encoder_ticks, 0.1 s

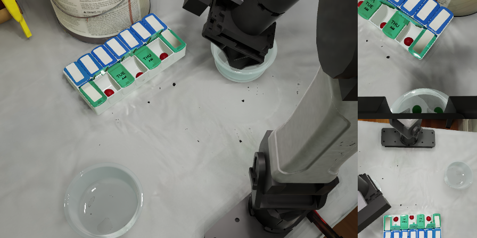R joints -41 88 45 -42 -25 -77, 206 -133 22, 34 27 -90, 61 -79 0, 27. Camera -21 186 558, 34 -29 -89, -64 -76 0
1587,3045,2559,1571,1765,1172,27

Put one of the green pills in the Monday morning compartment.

1585,3049,2557,1574,1759,1177,27
